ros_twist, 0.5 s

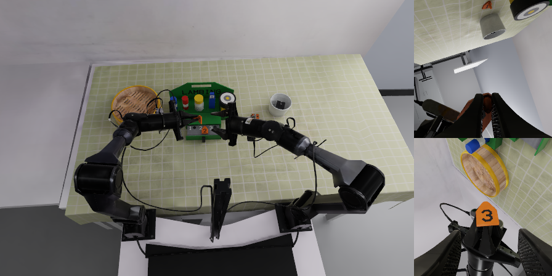R 271 -5 261, 49 73 -47, -68 -2 -73, 49. L 310 72 224, 29 -89 -35, 93 18 33, 7. Camera -196 48 991, 48 -2 -88, -5 -100 0

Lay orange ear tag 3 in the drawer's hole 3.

right_twist: {linear: {x: 0.000, y: 0.000, z: -0.001}, angular: {x: 0.00, y: 0.01, z: -0.01}}
right_gripper: {position: 0.050}
left_twist: {linear: {x: 0.001, y: 0.000, z: 0.001}, angular: {x: 0.00, y: 0.00, z: 0.00}}
left_gripper: {position: 0.000}
